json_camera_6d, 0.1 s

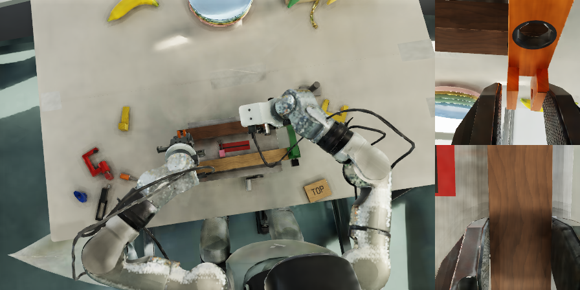R 98 -53 768, -42 20 88, -15 -98 15, 30. L -86 -17 717, -6 -47 88, -98 17 2, 20. Camera 833, 0 -16 -99
{"right": {"position": [0.098, -0.053, 0.768], "rotation": [-0.894, 0.072, -0.442, -0.152, -0.977, 0.148], "gripper": 0.030}, "left": {"position": [-0.086, -0.017, 0.717], "rotation": [0.164, 0.864, 0.476, -0.984, 0.175, 0.023], "gripper": 0.020}}

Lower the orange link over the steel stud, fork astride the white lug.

{"right": {"position": [0.098, -0.053, 0.768], "rotation": [-0.894, 0.072, -0.442, -0.152, -0.977, 0.148], "gripper": 0.000}, "left": {"position": [-0.086, -0.019, 0.720], "rotation": [0.173, 0.873, 0.456, -0.983, 0.185, 0.019], "gripper": 0.000}}
